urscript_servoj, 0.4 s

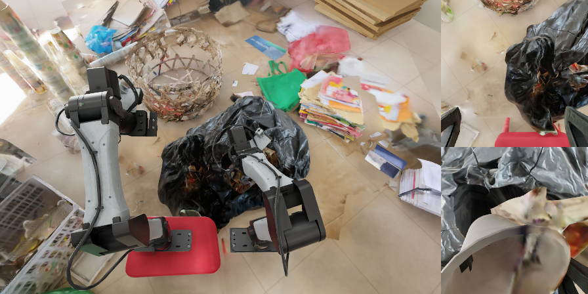R joints 17 78 39 -21 28 54, 313 -159 325, 55 -32 -77, -65 -74 -16, 77. L joints 12 78 98 -84 5 11, 278 212 548, 46 0 -89, -1 -100 -1, 98. Camera -110 -32 1089, 51 0 -86, -1 -100 0
servoj([0.2913, 1.3574, 0.6773, -0.3721, 0.4861, 0.9402]) # right
rq_move(55) # right
servoj([0.2037, 1.3592, 1.7182, -1.4635, 0.0858, 0.1951]) # left
rq_move(0) # left

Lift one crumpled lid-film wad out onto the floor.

servoj([0.1470, 1.1756, 0.7425, -0.6384, 0.4041, 0.9437]) # right
rq_move(68) # right
servoj([0.0725, 1.3209, 1.5964, -1.3907, 0.0454, 0.2615]) # left
